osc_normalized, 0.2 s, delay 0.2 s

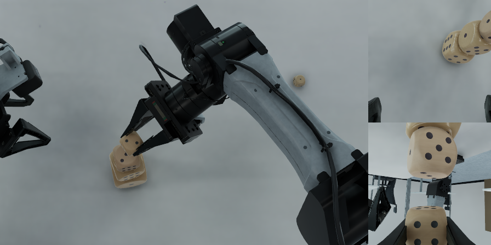R 257 11 200, -44 72 -54, -83 -55 -6, 30. L 309 178 150, 2 -69 -72, -84 -40 36, 92. Camera 48 7 972, 29 -9 -95, -2 -100 9

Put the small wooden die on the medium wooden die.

[-0.001, 0.007, -0.032, -0.006, 0.014, -0.014, 1.00, 0.000, 0.000, 0.000, 0.000, 0.000, 0.000, -0.89]
